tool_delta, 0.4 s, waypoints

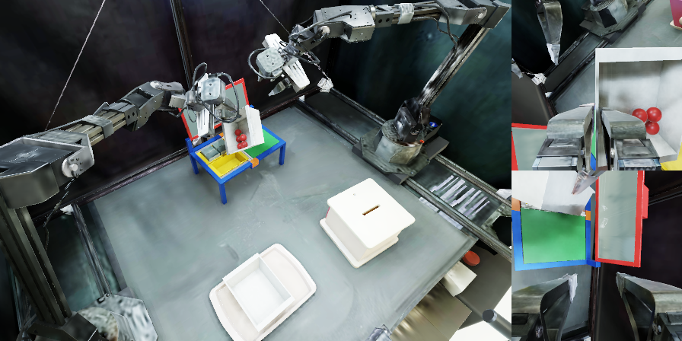R 28 420 666, -53 82 22, -56 -53 64, 45. L -58 454 587, 81 49 32, 2 52 -85, 2. Camera 681, 0 76 65, 100 0 0

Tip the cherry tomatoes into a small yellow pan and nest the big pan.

R500500500500500500499 L496506503508508504498
